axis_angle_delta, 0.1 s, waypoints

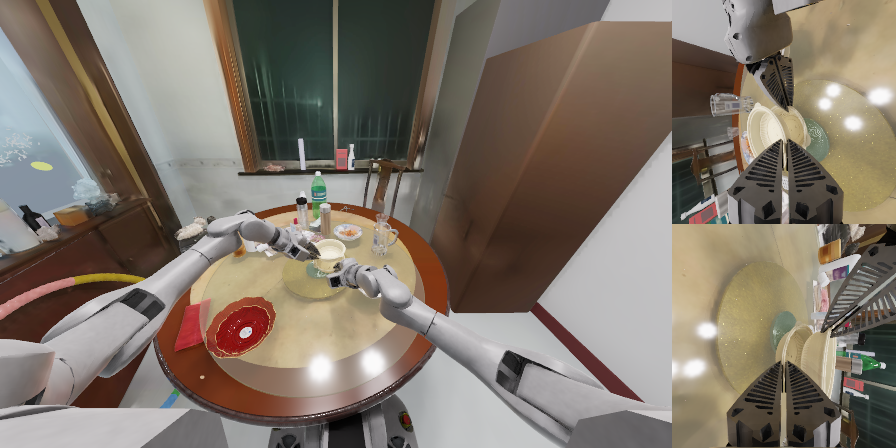R 507 27 48, 75 34 -57, 52 24 82, 4. L 524 110 109, 47 -51 -72, -45 56 -70, 6. Base. Camera -117 25 636, 86 0 -50, 1 -100 0

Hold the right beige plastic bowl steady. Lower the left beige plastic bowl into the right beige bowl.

right position: 0.0 0.0 -0.1; rotation: 0.25 -0.20 0.95 0.8; gripper: 0.0
left position: 0.6 0.4 -1.4; rotation: -0.77 0.58 0.27 0.4; gripper: 0.0
base: 0.0 0.0 0.0
